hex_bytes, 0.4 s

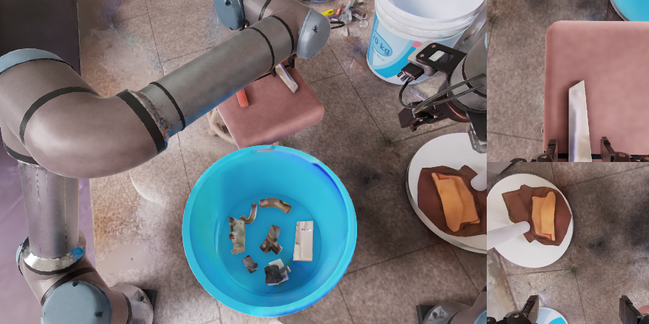R 296 524 338, 14 94 30, -98 16 -6, 87. L 29 671 630, 0 100 0, -89 0 -45, 51. Camera 874, -10 88 46, 99 11 0

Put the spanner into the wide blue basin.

8008008008008008000117FD8048008008008006D4
